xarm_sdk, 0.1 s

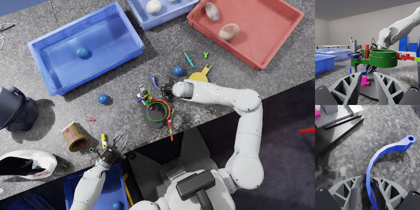R 542 -134 26, 43 29 -85, 84 -46 27, 20. L 361 189 160, 49 -87 6, -87 -49 0, 17. Camera 191 77 1257, 22 -10 -97, -41 -91 0
right.set_servo_cartesian([542.1, -133.6, 26.0, 162.4, -26.3, 69.3])
right.set_gripper_position(213)
left.set_servo_cartesian([360.6, 189.3, 159.6, -4.3, -86.5, 123.8])
left.set_gripper_position(188)

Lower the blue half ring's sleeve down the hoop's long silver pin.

right.set_servo_cartesian([545.1, -131.7, 22.2, 162.3, -26.6, 69.3])
right.set_gripper_position(199)
left.set_servo_cartesian([360.6, 189.2, 159.6, -4.7, -86.5, 124.2])
left.set_gripper_position(192)
